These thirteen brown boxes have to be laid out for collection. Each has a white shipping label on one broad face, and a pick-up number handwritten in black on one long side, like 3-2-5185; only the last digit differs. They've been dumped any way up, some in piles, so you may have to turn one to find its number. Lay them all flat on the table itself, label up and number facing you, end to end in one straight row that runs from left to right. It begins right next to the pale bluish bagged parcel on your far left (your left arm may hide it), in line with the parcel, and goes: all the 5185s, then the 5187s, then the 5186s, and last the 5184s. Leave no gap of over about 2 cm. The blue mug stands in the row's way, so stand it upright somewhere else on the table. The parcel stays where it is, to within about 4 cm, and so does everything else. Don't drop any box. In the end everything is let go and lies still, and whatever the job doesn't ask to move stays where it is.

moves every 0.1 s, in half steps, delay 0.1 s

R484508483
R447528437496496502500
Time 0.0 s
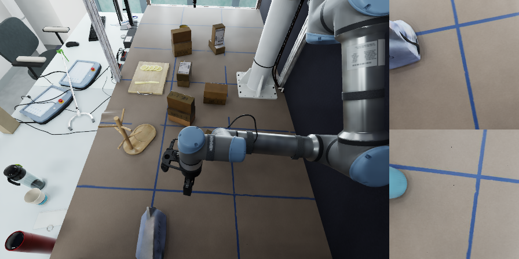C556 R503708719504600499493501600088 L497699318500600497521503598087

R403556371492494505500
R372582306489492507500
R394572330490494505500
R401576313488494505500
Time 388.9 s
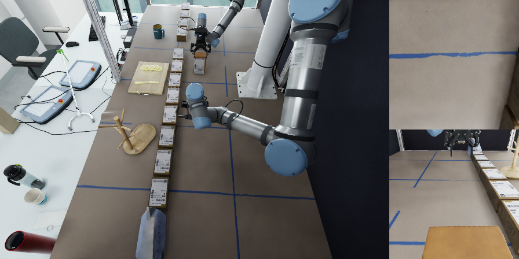C556 R513724556496550414400500505087 L502722438502588548400500505087

R501498510530500499500
R501496514544500498500
R500494516552500497500
R500488516558500496500
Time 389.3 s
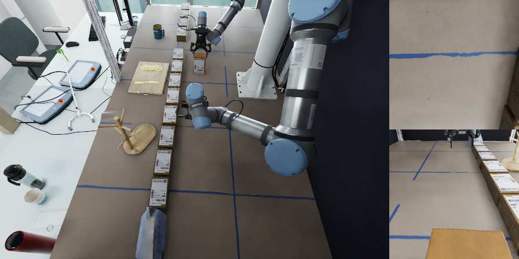C556 R513725557496561421400500505088 L502722438502588548400500505087

R502484516560500496500
R502480516562500498500
R502476516562500498500
R501474514562500498500
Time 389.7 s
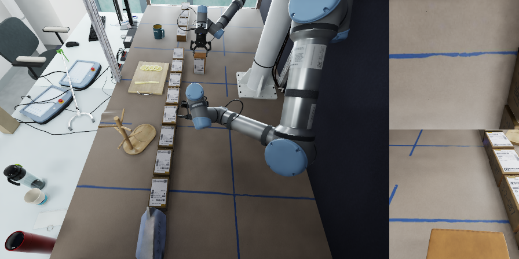C556 R513724558497577436400500505088 L502722438502588548400500505087

R501474510562500498500
R503472506562500496500
R504472504562500496500
R504472500562500496500
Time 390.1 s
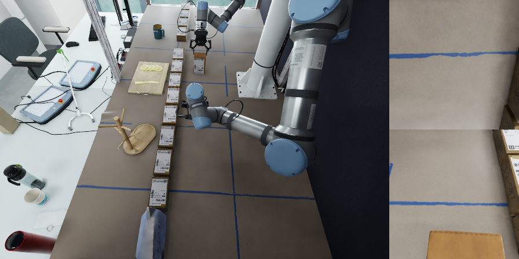C556 R512721559498591458400500505088 L502722438502588548400500505087

R504474496562500496500
R503474494562500496500
R503474492562500496500
R505476487562500496500
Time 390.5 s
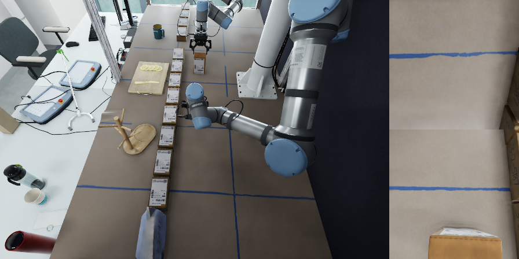C556 R512718558499599486400500505088 L502722438502588548400500505087

R505476485562500498500
R502480484562500498500
R502480482562500498500
R502484478562500496500
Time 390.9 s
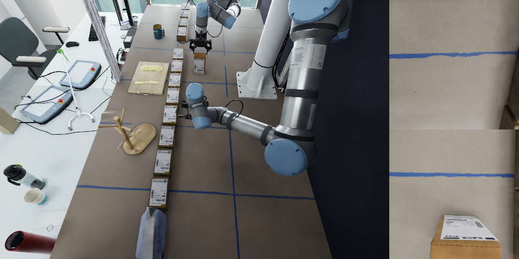C556 R512716557500600509400500506088 L502722438502588548400500505087

R502486476562500496500
R502488476562500496500
R501490474562498496500
R502492480548498497500
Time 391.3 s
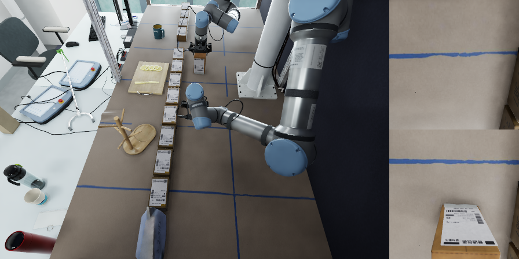C556 R512715553502593537400500506088 L502722438502588548400500505087

R502494482544498498500
R502496482542500498500
R500500484538500498500
R500500484538500498500
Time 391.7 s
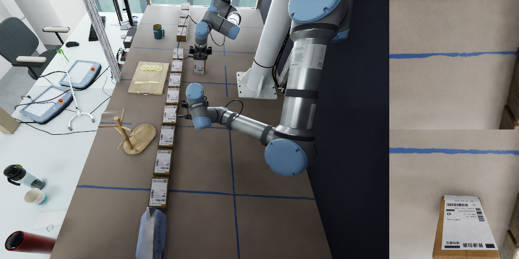C556 R512715551503585552400500505088 L502722438502588548400500505087

R500502484536500498500
R500502484534500499500
R501502486530500499500
R501502488528500499500
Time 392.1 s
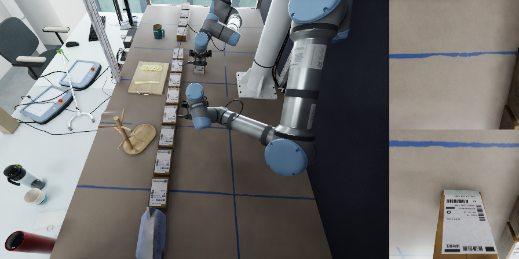C556 R512715549503575566400500505088 L502722438502588548400500505087

R501502490526500499500
R501502490524500500500
R501504492522500500500
R499504492520500500500
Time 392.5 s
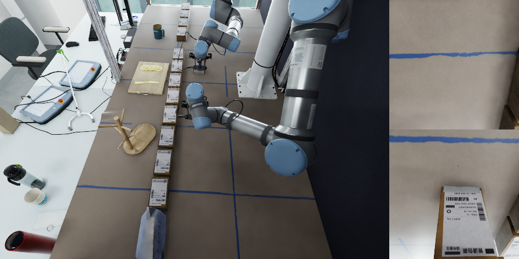C556 R512716548503568574400500505088 L502722438502588548400500505087

R499504494518500498500
R499502494516502498500
R500502496514502499500
R502502496514502499500
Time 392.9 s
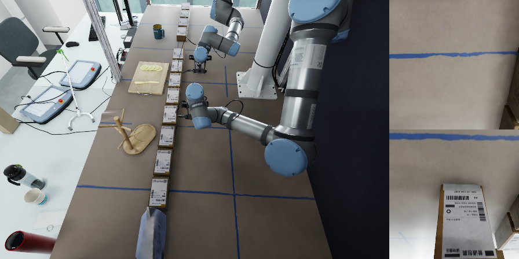C556 R512717547504562578400500505088 L502722438502588548400500505087

R502502496514500501500
R501502494514500501500
R501502494514500501500
R499502494514500501500
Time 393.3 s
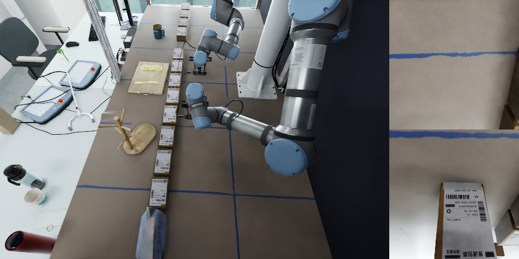C556 R512717547504557582400500505088 L502722438502588548400500505087

R499502494514500499500
R499502494514500499500
R500500496514500499500
R502500496510500499500
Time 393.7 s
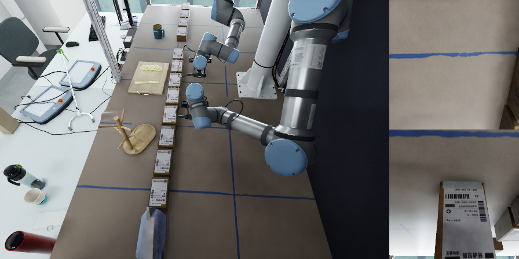C556 R512718546504552585400500505088 L502722438502588548400500505087

R502498498506500499500
hold
hold
hold
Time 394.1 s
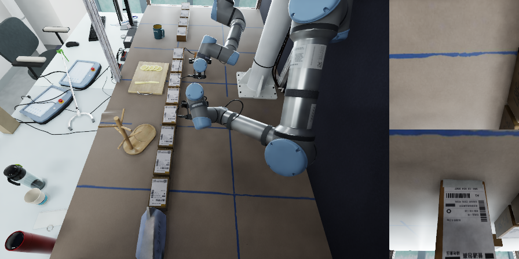C556 R512718546504550586400500505088 L502722438502588548400500505087

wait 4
R498504502500510496500
R495506507499522492500
R493508509499532488500
R489508513498538484500
R489510513498542482500
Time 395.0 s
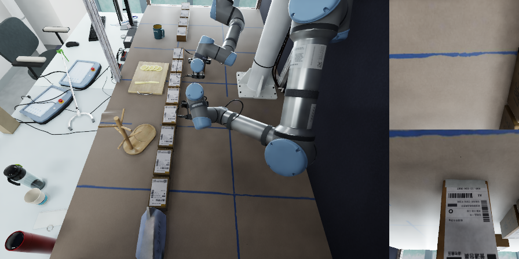C556 R512718546514550586401504514088 L502722438502588548400500505087

R489510513498542480500
R492514521499532486500
R495516529499522490500
R497516530499514494500
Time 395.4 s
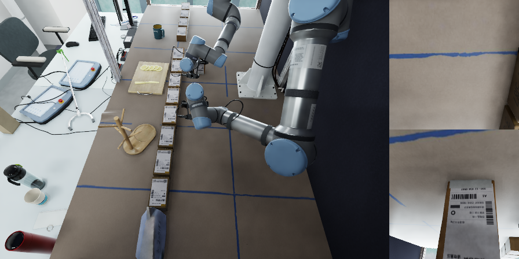C556 R511720548529549582405510528088 L502722438502588548400500505087

R507514525500506498500
R516514520
R516510517500494504500
R514510515501488508500
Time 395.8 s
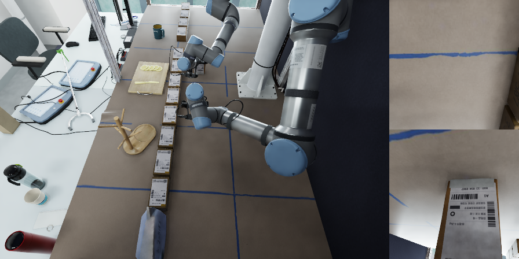C556 R512721550533549581406512531088 L502722438502588548400500505087

R510514519501478514500
R505516526504470518500
R501516528504470516500
R499516530503474514500
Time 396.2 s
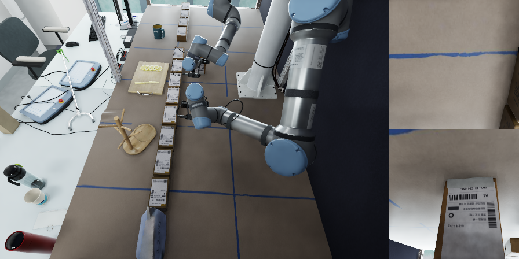C556 R513722552522550584403506522088 L502722438502588548400500505087

R499516528501478512500
R499516528501482510500
R499516526501488508500
R501516526500492504500
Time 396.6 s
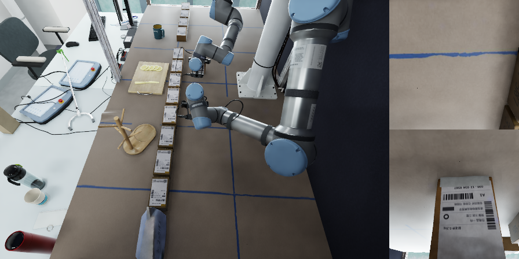C556 R513724555512550586401501513088 L502722438502588548400500505087

R500512520
R501508514
R501504510500498500460
R501502506500500500460
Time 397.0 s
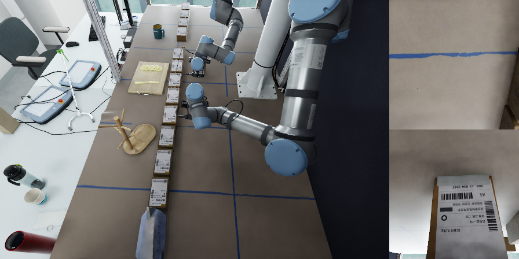C556 R513725557510550586401500512088 L502722438502588548400500505087

R500498504500500500460
R500496504
R500486504500500500460
R500474504502500500460
